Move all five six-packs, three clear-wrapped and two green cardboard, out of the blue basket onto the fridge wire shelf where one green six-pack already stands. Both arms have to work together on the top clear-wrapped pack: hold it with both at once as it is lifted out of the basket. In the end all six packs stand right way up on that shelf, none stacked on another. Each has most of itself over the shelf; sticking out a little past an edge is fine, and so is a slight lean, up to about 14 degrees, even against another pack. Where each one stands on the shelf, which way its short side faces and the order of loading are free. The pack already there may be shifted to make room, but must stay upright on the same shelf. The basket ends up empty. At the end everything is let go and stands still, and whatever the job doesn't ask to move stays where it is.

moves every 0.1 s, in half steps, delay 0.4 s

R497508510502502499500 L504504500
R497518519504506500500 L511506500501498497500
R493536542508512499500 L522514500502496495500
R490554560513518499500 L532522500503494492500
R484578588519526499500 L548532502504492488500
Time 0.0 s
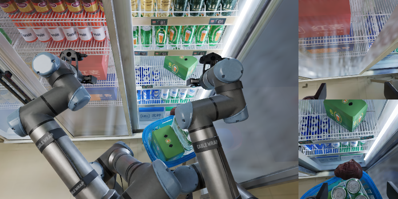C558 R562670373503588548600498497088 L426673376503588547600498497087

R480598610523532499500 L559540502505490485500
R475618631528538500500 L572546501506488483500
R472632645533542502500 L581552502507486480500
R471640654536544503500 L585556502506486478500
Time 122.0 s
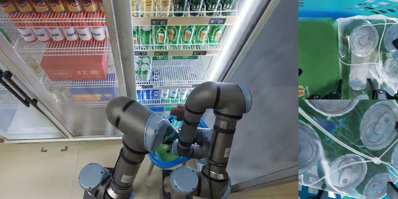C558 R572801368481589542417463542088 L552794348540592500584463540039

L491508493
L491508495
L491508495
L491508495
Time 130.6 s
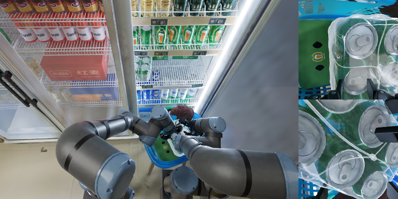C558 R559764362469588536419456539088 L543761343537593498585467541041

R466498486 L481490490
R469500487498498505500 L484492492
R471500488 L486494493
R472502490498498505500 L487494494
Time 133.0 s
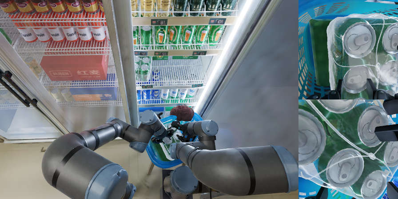C558 R547767357464587533420453538088 L531763338537593498585467541040

R490502497 L505498502
R491500499 L506496504
R493500499 L506494504
R493498499 L506494504
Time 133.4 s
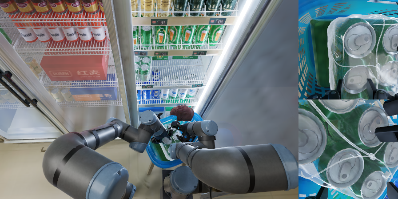C558 R547768356464588532420453538088 L531764338537593498585467541041

R493498499 L506494504
R493498499 L506494504
R493498499 L506494504
R493498499 L506494504
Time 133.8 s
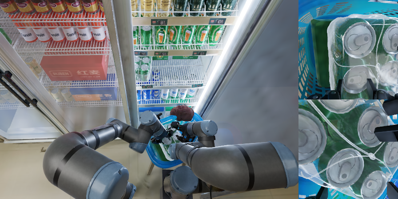C558 R546768356464588532420453538088 L531764338537593498585467541041

R493498499 L506494504
R493498499 L506494504
R493498499 L506494504
R493500499 L506494504
R493502499 L506496504
R493504499 L506498504
R493504499 L506500504
R493504499 L506500504
R493506499 L506500504
R493506499 L506500504
R493506499 L506500504
R493506499 L506500504
R493504499 L506500504
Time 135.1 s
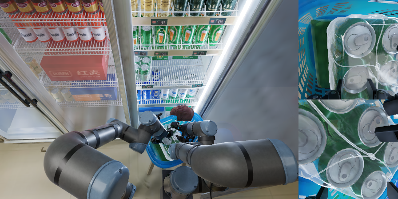C558 R546769357464588532420453538088 L531765338537593498585467541041

R495502498 L508498503
R495502498 L508498503
R495500498 L508496503
R493500499 L508496503
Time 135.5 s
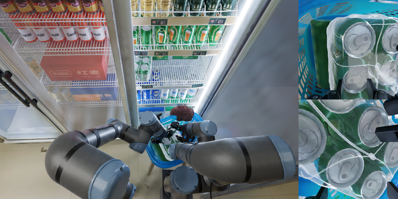C558 R546770357464588532420453538088 L531765338537593498585467541041

R492500497 L505494502
R492498497 L505494502
R492498497 L505494502
R492498497 L505494502
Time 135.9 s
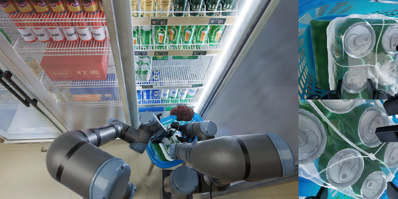C558 R547770357464588532420453538088 L531766338537593499585466541041

R492498497 L505494502
R492498497 L505494502
R500500500500500500500 L500500500500500500500
hold
R508504503 L492498497
R516510507 L482494492
R524514512 L476488488
R522512513 L476492488
R516508508 L483494490
R509504507 L489496494
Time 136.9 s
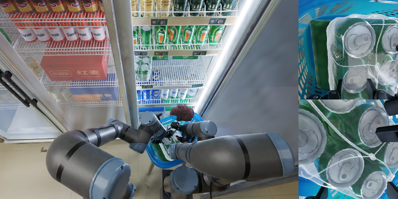C558 R547770357464588532420453538088 L531765338538593499585466541040

R504502505 L494498496
L497500497
L497500497
hold
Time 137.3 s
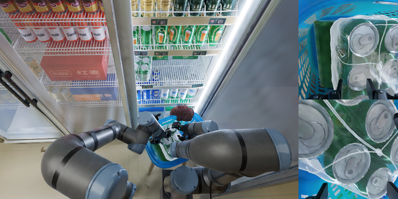C558 R549772358464588532420453538088 L528764337537593499585466541040

hold
hold
hold
hold
